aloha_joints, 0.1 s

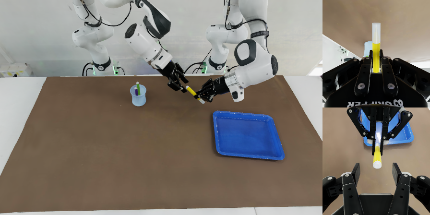R joints 34 1 11 -120 50 154 -70, 458 104 243, 18 68 -71, 97 -24 2, 60. L joints -13 -1 -1 -120 -46 106 -65, 477 164 199, -21 -67 -71, 96 -29 -1, 15. Camera 1050 -31 878, -59 2 -80, 3 100 1
[-0.229, -0.015, -0.015, -2.101, -0.800, 1.857, -1.129, 0.17, 0.591, 0.023, 0.198, -2.086, 0.868, 2.690, -1.222, 0.68]

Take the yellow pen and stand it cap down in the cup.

[-0.232, -0.043, -0.018, -2.134, -0.820, 1.877, -1.141, 0.00, 0.599, 0.045, 0.199, -2.060, 0.878, 2.690, -1.193, 0.68]
